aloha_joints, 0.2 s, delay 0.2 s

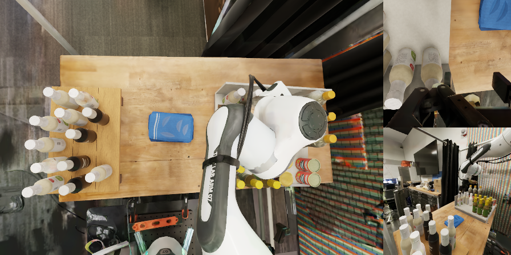R joints 12 4 -37 -115 17 126 -33, 569 -215 249, 22 10 -97, 2 99 11, 52. Camera 452 7 912, 8 -14 -99, -2 -99 14
[0.214, 0.061, -0.651, -2.004, 0.302, 2.204, -0.571, 0.65]

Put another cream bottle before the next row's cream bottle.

[0.341, -0.184, -0.440, -2.197, 0.142, 2.185, -0.169, 0.64]
